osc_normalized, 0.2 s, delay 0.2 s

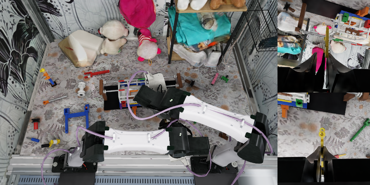R 199 -77 203, 63 -1 -78, 21 -96 18, 5. L 146 -99 190, 65 -1 -76, -22 96 -20, 21. Camera -157 -10 963, 49 3 -87, 1 -100 -3

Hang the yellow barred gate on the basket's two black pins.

[0.115, 0.018, 0.011, 0.008, -0.006, -0.008, 1.00, 0.000, 0.000, 0.000, 0.000, 0.000, 0.000, 0.51]
